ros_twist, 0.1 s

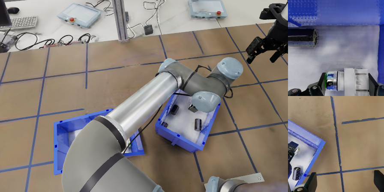R 486 -498 297, -10 2 -99, -10 -100 -1, 88. L 463 -296 54, 9 11 -99, 78 -63 0, 63. Camera 152 2 772, 48 -8 -87, -17 -99 0

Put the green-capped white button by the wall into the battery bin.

right_twist: {linear: {x: 0.000, y: 0.000, z: 0.000}, angular: {x: 0.00, y: 0.00, z: 0.00}}
right_gripper: {position: 0.088}
left_twist: {linear: {x: -0.003, y: -0.001, z: 0.004}, angular: {x: 0.00, y: 0.00, z: 0.00}}
left_gripper: {position: 0.075}
